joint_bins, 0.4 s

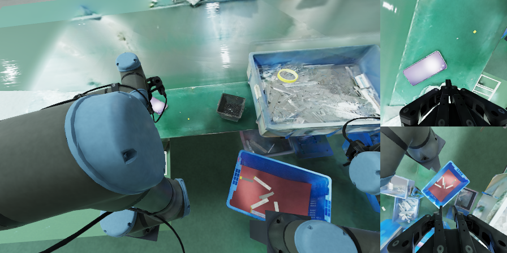R joints -92 -54 -137 -80 89 -126, 229 -426 168, -1 1 -100, 83 55 0, 29. L joints -67 -94 -128 -48 92 79, 438 327 63, 0 0 -100, -83 -56 0, 1. Camera 27 32 775, 44 12 -89, 13 -99 -7

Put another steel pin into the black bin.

128 128 128 128 128 128 83 81 126 144 112 128 61 1
